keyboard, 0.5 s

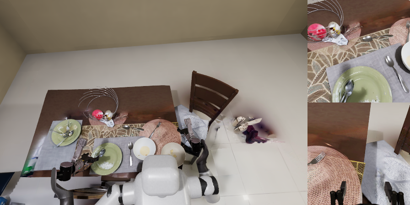R 208 1220 561, -18 59 79, 97 -1 22, 71. L -442 1092 303, 17 82 54, 96 -1 -28, 71. Camera 1373, -2 83 55, 100 3 0

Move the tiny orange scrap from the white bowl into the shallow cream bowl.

R> a46 f2 s25 k3 q26 l6
